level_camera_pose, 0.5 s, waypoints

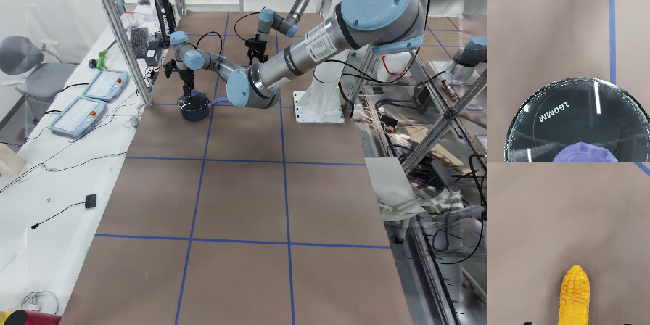R 63 951 1416, -19 96 -20, -72 0 70, 84. L -291 884 1077, 0 100 -1, 5 1 100, 88. Camera 1015, -1 81 58, 100 1 0
R516738604481596480428500570084 L427721519500600499505501600088

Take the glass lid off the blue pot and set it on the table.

R517747604481596480428500569034 L427723520500600499505501600048
